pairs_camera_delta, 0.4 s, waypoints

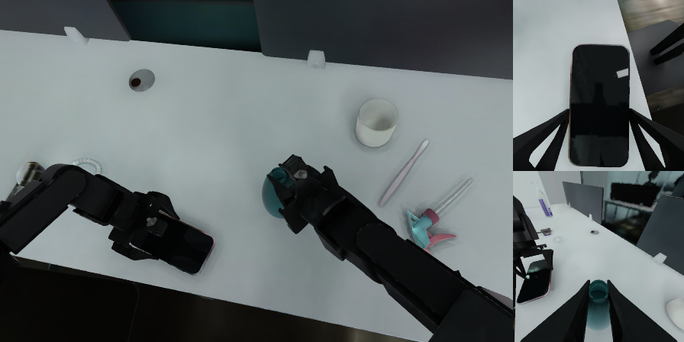R 37 6 691, -57 -47 68, 73 -66 15, 24. L -187 131 826, 55 50 67, -41 86 -30, 86. Camera 830, -12 -38 -92

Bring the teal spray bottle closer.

R: position x=-16 y=+108 z=-23 rotation rx=-1.0 ry=-1.4 rz=-0.1 grip=-24 | L: position x=-23 y=+0 z=-17 rotation rx=-3.5 ry=-15.9 rz=-26.4 grip=-40
